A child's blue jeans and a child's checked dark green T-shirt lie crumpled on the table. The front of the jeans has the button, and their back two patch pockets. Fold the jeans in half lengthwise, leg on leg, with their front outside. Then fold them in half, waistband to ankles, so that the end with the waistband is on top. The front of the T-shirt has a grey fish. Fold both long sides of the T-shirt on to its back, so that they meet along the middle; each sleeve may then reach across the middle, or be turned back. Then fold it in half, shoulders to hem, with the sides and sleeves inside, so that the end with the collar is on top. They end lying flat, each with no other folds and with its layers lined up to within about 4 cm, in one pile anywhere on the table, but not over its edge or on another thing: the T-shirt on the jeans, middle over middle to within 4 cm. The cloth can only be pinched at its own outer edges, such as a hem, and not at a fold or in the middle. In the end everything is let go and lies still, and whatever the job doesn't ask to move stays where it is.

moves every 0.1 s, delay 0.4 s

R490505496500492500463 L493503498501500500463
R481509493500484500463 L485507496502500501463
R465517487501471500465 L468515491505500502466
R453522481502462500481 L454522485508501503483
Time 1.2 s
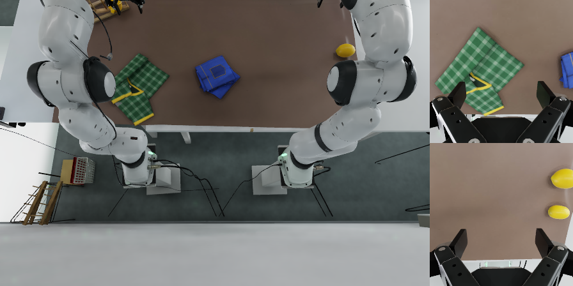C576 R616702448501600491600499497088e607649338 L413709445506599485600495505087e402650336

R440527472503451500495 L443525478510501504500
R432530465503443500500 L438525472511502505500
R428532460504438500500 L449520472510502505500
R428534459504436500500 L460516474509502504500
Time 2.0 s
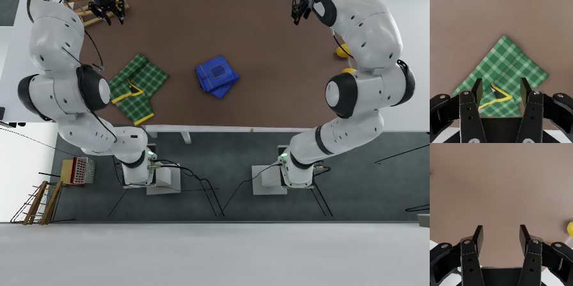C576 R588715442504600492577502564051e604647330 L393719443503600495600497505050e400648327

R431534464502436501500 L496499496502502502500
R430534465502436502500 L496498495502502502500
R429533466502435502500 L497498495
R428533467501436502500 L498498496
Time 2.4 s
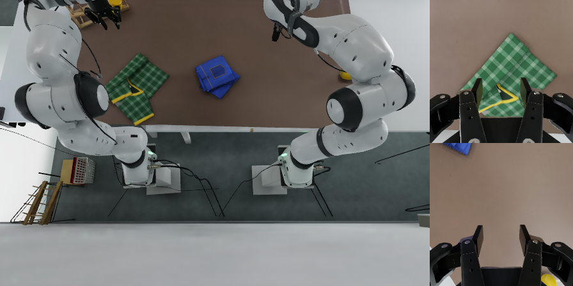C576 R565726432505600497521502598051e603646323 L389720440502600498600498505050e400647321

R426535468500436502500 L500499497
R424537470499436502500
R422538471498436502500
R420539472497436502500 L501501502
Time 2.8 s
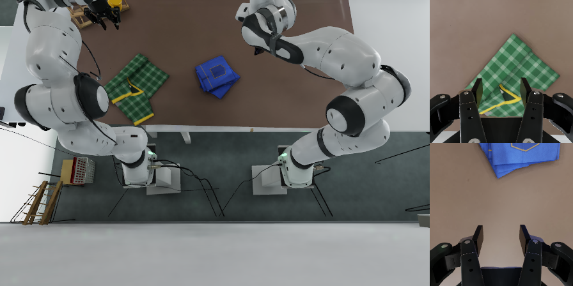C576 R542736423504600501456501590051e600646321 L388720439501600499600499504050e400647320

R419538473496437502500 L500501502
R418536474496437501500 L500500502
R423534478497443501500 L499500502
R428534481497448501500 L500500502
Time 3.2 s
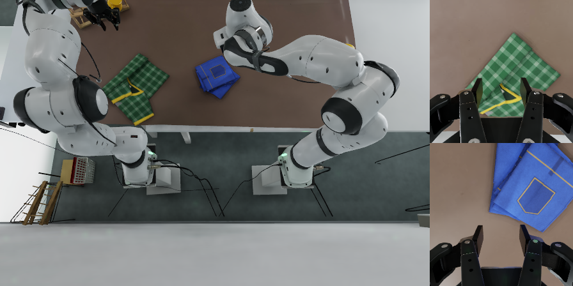C576 R521747414502600503410501544051e596647325 L388720438500600500600500503050e400647318

R447536489498462501500 L500500502
R464538496499474501500 L500500502
R480537502501486500500 L500500502
R489534505501492500500 L500500502
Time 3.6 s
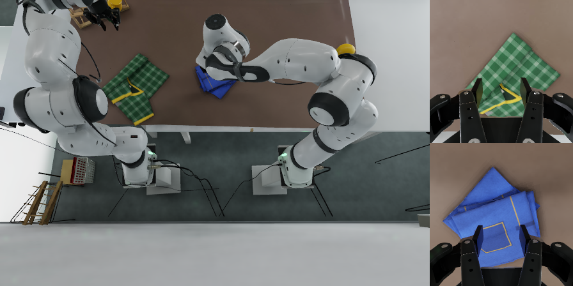C576 R499758404501600501401501483051e587650332 L388720438501600500600499503050e400647318

R492521504502495500500 L500500502
R494510503502497500500 L500500502
R495502502502497500500 L500500502
R495498502502498500500 L500500502
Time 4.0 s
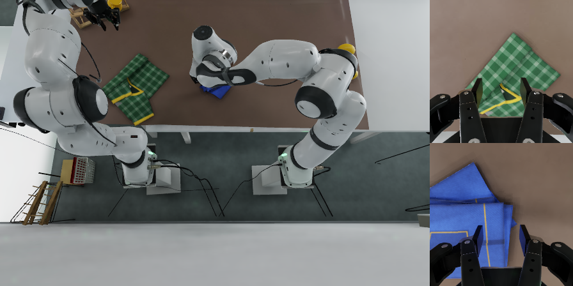C576 R489770401500600498409499459051e579654339 L388720438501600500600499503050e400647318

R495497502502498500500 L500500502
R495497502502498500500
R496498501
R497499501
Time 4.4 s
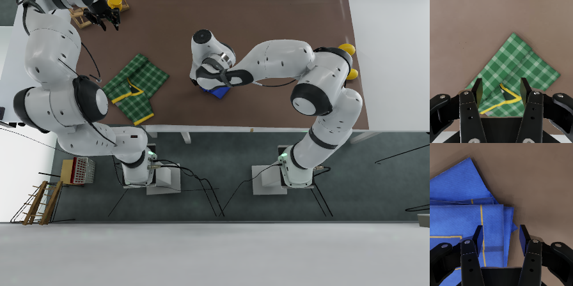C576 R489774402500600498409499458051e577656341 L388720438501600500600500503050e400647318

hold
hold
hold
hold
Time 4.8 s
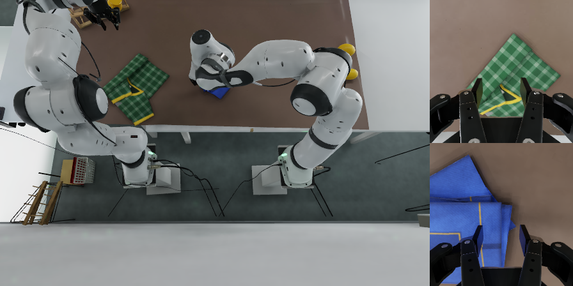C576 R488773402500600499410500456051e577656341 L388720439500600500600500503050e400647319

R501504501
R500507501
R500508500
R500510500
R501511500
R501510499
R501510499
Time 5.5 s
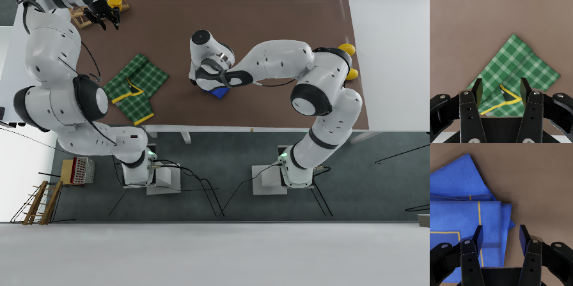C576 R487774402500600500410500456051e577656341 L388720439500600500600500503050e400647319

R501510499
R502509499
R502510498
R502510498
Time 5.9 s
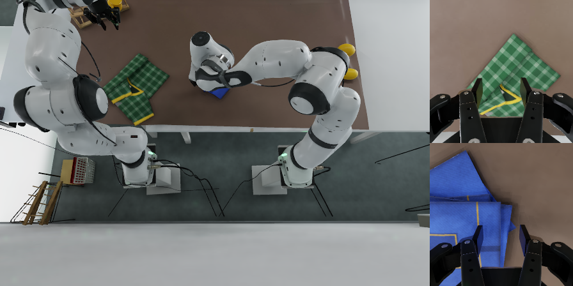C576 R487776403500600500410500455051e576657343 L388720439500600500600500504050e400647319

R500500500500500500500
hold
hold
hold
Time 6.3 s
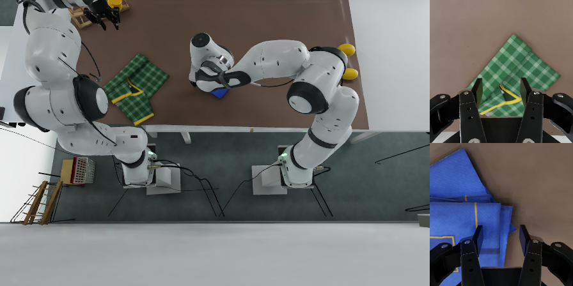C576 R487778403500600500411500455051e575658343 L388720439500600500600500504050e400647319

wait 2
R501495500
R501489500
R501489499
R502490499
R503492497
R504493496
R505494496
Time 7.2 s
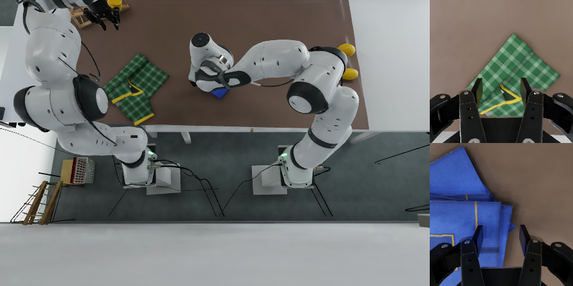C576 R486778403500600500411500455051e575658343 L388720439500600500600500504050e400647319

R505494496
R505494496
R504494497
R502495497
R501498497
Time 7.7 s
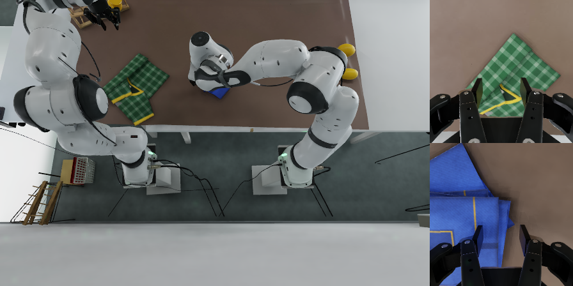C576 R486777404499600500411500455051e575658343 L388720439500600500600500504050e400647319

R501500498
R500502498
R500502498
R500502498
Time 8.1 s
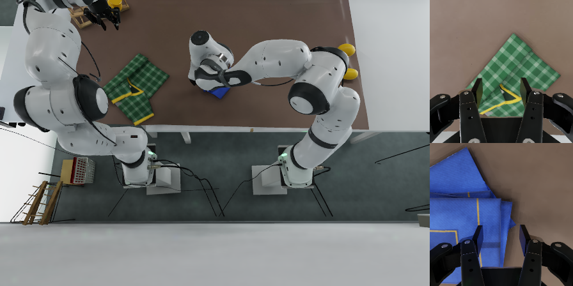C576 R487775403501600500411501455051e576657343 L388720439500600500600500504050e400647319

R501502498
R501502499
hold
hold
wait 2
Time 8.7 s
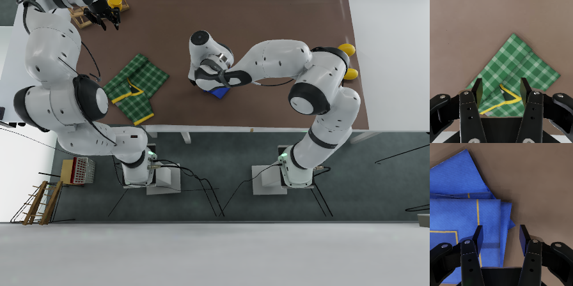C576 R487775403501600500411501455051e576657342 L388720439500600500600500504050e400647319

R499500502500500501460
R498500502501499501460
R498500502501499501460
R498500501501500501467
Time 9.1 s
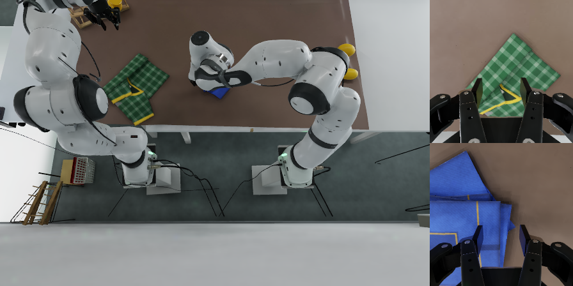C576 R487775403501600500410500455051e576657342 L388720439500600500600500504050e400647319

R498500501501500501481
R498500501501500501489
R498500501501500501489
R499500501501500500489
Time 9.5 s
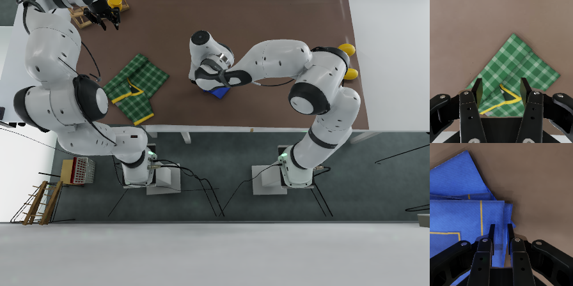C576 R487775403500600499411500455015e576657342 L388720439500600500600500504050e400647319

hold
hold
hold
R503493501498503499490
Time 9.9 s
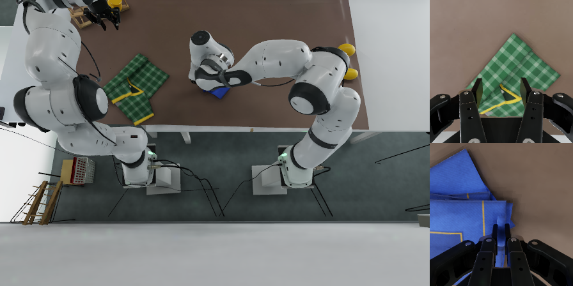C576 R487775403500600500411500455011e576657342 L388720438500600500600500504050e400647319

R506485501496506499490
R513469501491513498490
R518454500487518497490
R524435501482526497490
R527423502479532498490
R533417503478538501490
R537415505479542503490
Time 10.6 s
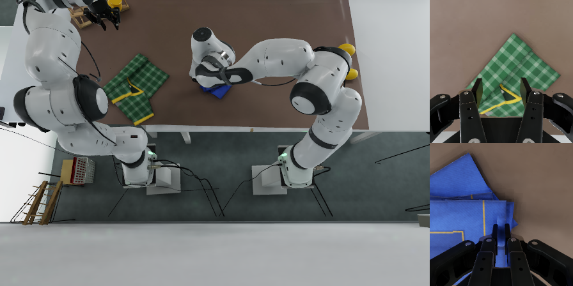C576 R489772403500600496408498460011e578656342 L388720438500600500600500504050e400647319

R542418506483546505490
R546420506486548505490
R549421505489550506490
R551423502491552507490
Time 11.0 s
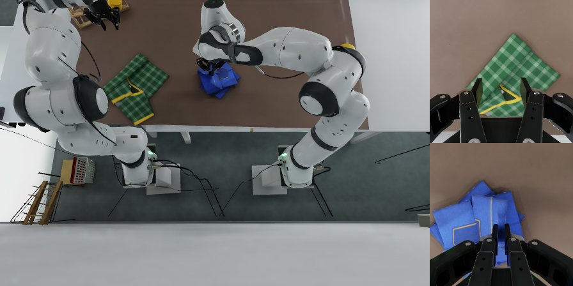C576 R498751405495597477401493492011e585652339 L388720438500600500600500504050e400647319

R553425500492553508490
R554425499493553509490
R555425499495553509490
R554425500496553510490
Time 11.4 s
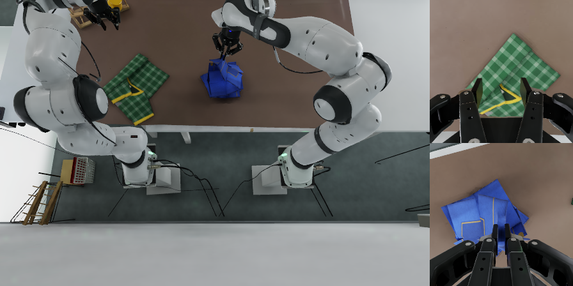C576 R511727410475593473409487540011e595648329 L388720438500600500600500504050e400647319

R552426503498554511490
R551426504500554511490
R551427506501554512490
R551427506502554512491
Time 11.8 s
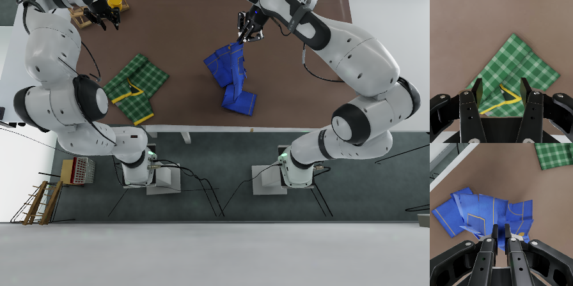C576 R527704413456589487444484581011e605646311 L388720438500600500600500504050e400647319

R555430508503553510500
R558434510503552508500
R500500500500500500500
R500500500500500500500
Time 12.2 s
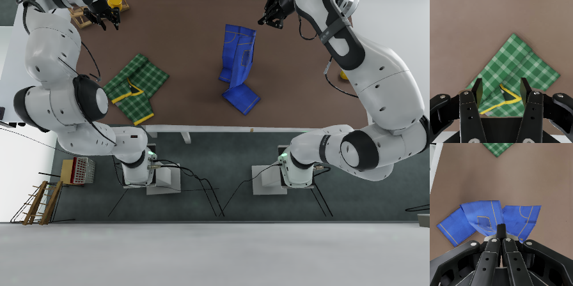C576 R544681416448584516496479598001e610648293 L388720438500600500600500504050e400647319

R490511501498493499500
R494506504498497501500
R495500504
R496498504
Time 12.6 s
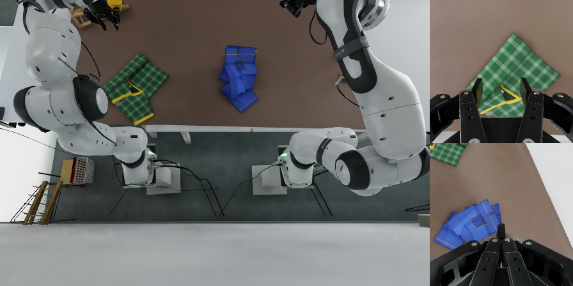C576 R556666417453579538534476591000e608653280 L388720438500600500600500504050e400647319

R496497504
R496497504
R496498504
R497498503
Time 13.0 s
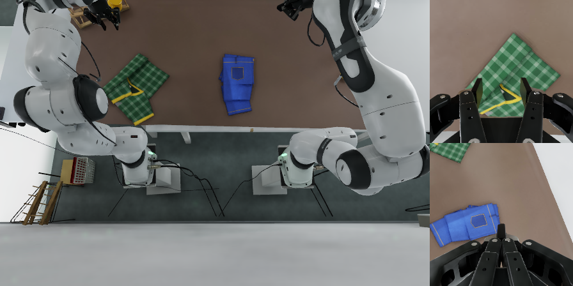C576 R555669417453580536531477592000e609652281 L388720438500600500600500504050e400647319

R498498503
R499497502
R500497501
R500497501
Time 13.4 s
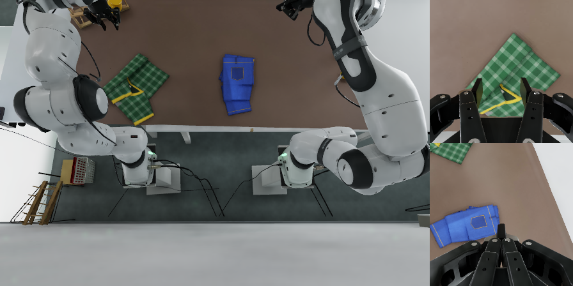C576 R554669417451580535530478593000e609652281 L388720438500600500600500504050e400647319

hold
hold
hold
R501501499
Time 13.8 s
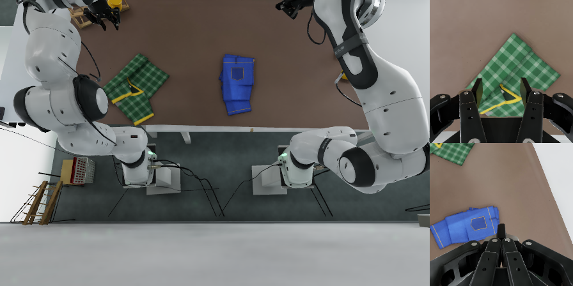C576 R554668418450580535530478593000e610652283 L388720438500600500600500504050e400647319

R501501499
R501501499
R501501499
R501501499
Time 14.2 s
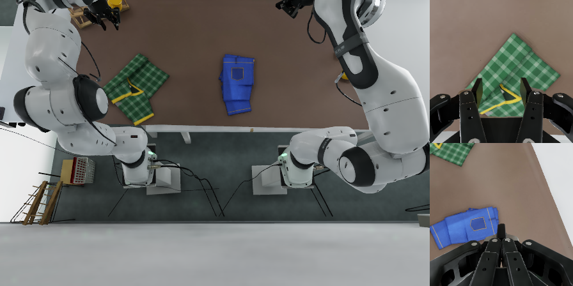C576 R554668418450579535530478593000e610651283 L388720438500600500600500504050e400647319

R501501499
R501501499
hold
hold
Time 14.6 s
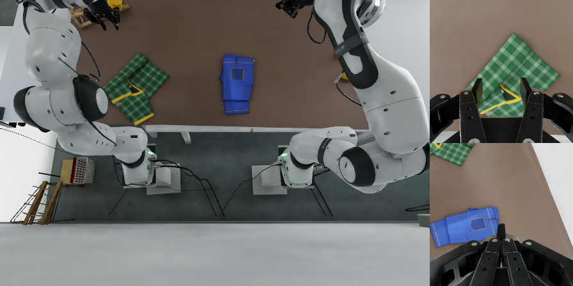C576 R554668418450579535530478593000e610651283 L388720438500600500600500504050e400647319

hold
hold
R498509502499500498529
R495517505498499497529
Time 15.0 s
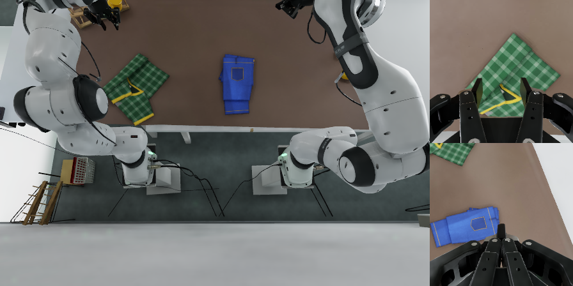C576 R554668418450580535530478593000e610651283 L388720438500600500600500504050e400647319

R488535511496498494528
R483550517495498492516
R478567523494497490500
R475577528494497489500
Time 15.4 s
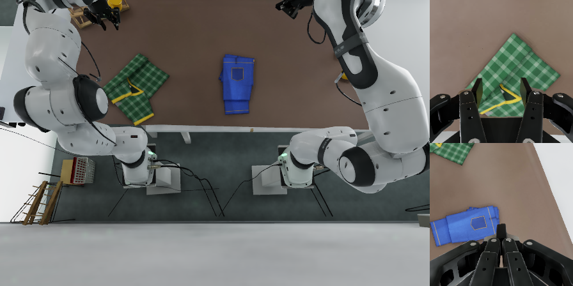C576 R554669418451580534529478593008e610651283 L388720438500600500600500504050e400647319

R473583530494497488500
R472584531494497487500
R471583530493497487500
R470582530493498488500
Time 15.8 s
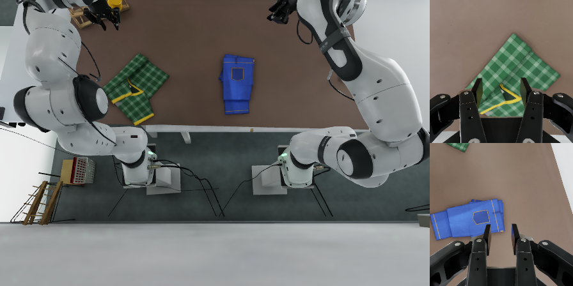C576 R549682421458586527524482595030e608649290 L388720438500600500600500504050e400647319

R470580531493499488500
R469578532493499489500
R467578533493499489500
R466578534493499489500
